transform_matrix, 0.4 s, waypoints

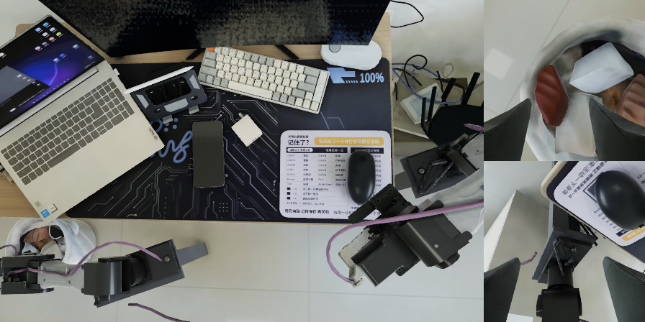R -70 -200 877, 3 -1 -100, 94 35 2, 86. L 121 934 334, -8 69 -72, 98 19 7, 60. Camera -4 7 1724, 17 6 -98, -32 -94 -12
right matrix: -0.348 0.937 0.026 -0.070 0.937 0.349 -0.007 -0.200 -0.016 0.021 -1.000 0.877; gripper: 0.086
left matrix: -0.180 0.980 -0.082 0.121 0.700 0.186 0.690 0.934 0.691 0.067 -0.719 0.334; gripper: 0.060

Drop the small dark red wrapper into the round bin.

right matrix: -0.343 0.939 0.022 -0.069 0.939 0.344 -0.014 -0.199 -0.021 0.016 -1.000 0.876; gripper: 0.087
left matrix: -0.184 0.980 -0.079 0.124 0.680 0.185 0.710 0.942 0.710 0.077 -0.700 0.342; gripper: 0.061
